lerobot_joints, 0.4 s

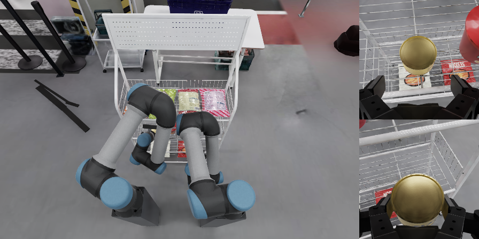R joints -171 9 120 -261 -110 20, 392 -134 -295, 68 -23 -70, -32 -95 1, 59. L joints -210 -17 133 -238 -76 -21, 483 192 -196, 57 -5 -82, -9 -100 0, 85. Camera -150 -9 1033, 53 1 -85, 2 -100 0
{"right_j1.pos": -170.5, "right_j2.pos": 8.7, "right_j3.pos": 119.8, "right_j4.pos": -260.8, "right_j5.pos": -109.8, "right_j6.pos": 20.2, "right_grip.pos": 69, "left_j1.pos": -210.3, "left_j2.pos": -17.3, "left_j3.pos": 133.1, "left_j4.pos": -238.1, "left_j5.pos": -75.9, "left_j6.pos": -21.0, "left_grip.pos": 100}

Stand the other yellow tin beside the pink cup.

{"right_j1.pos": -172.5, "right_j2.pos": 3.9, "right_j3.pos": 124.8, "right_j4.pos": -261.8, "right_j5.pos": -107.7, "right_j6.pos": 17.8, "right_grip.pos": 22, "left_j1.pos": -210.3, "left_j2.pos": -17.3, "left_j3.pos": 133.1, "left_j4.pos": -238.1, "left_j5.pos": -75.9, "left_j6.pos": -21.0, "left_grip.pos": 100}
